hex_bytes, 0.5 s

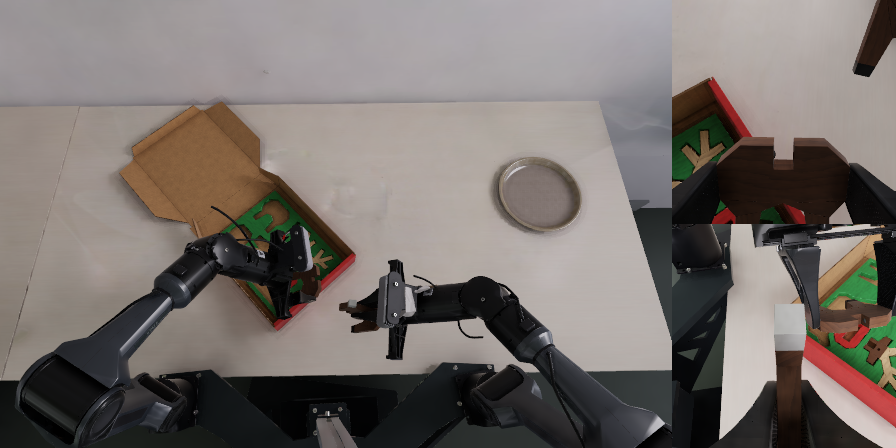R 43 751 134, -79 61 3, 7 5 100, 10. L -56 799 202, 60 80 2, 13 -8 -99, 70. Camera 956, 0 93 37, 100 0 0

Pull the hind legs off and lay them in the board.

80D8658447C7818B14FFF6FE4F083C922620619B52
